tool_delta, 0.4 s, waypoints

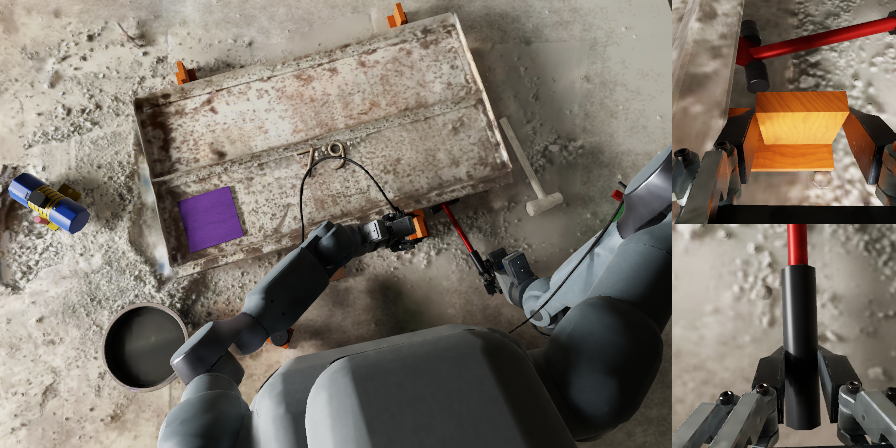R 372 1304 94, -14 95 27, 88 0 47, 22. L 211 1283 203, 75 62 23, 29 1 -96, 52. Camera 1331, 0 99 16, 100 0 0

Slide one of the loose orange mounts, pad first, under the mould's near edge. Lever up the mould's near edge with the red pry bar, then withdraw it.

R492499499500498499478 L498500500500500500465
